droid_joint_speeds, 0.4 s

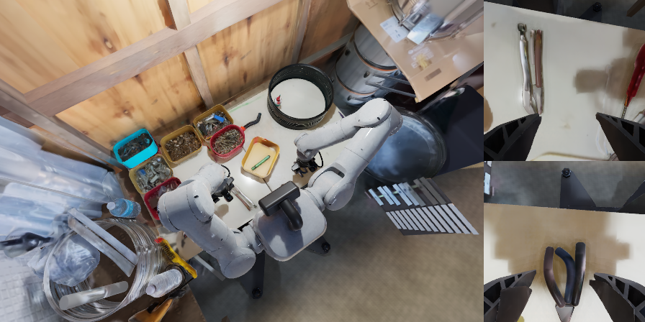R joints -124 32 77 -136 -37 -28 35, 155 -309 41, -21 -5 -98, -5 100 -4, 62. L joints 119 84 -108 -131 -26 -21 -22, 235 121 134, -13 -2 -99, -18 98 0, 56. Camera 27 151 1258, 26 -16 -95, -53 -85 0

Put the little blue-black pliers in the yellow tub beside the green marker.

[-0.20, -0.09, 0.09, 0.06, -0.08, 0.06, 0.03, 0.73, 0.00, 0.00, 0.00, 0.00, 0.00, 0.00, 0.00, 0.29]
